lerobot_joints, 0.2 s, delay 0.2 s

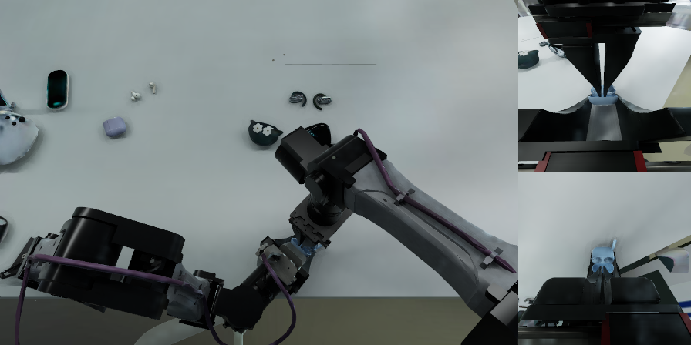R joints 58 132 115 -74 1 82, 206 -10 54, 0 -2 -100, -41 -91 1, 3. L joints -82 130 45 77 -58 -6, 201 -10 23, 91 -40 -6, -40 -91 0, 45. Camera 4 2 706, 42 16 -89, 35 -94 -1
{"right_j1.pos": 58.0, "right_j2.pos": 131.7, "right_j3.pos": 114.7, "right_j4.pos": -73.7, "right_j5.pos": 0.7, "right_j6.pos": 82.2, "right_grip.pos": 4, "left_j1.pos": -82.0, "left_j2.pos": 130.1, "left_j3.pos": 45.5, "left_j4.pos": 77.4, "left_j5.pos": -57.9, "left_j6.pos": -6.3, "left_grip.pos": 52}

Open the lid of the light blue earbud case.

{"right_j1.pos": 58.0, "right_j2.pos": 131.9, "right_j3.pos": 115.2, "right_j4.pos": -73.8, "right_j5.pos": -0.5, "right_j6.pos": 81.7, "right_grip.pos": 4, "left_j1.pos": -82.1, "left_j2.pos": 130.7, "left_j3.pos": 45.1, "left_j4.pos": 77.0, "left_j5.pos": -57.0, "left_j6.pos": -6.2, "left_grip.pos": 32}
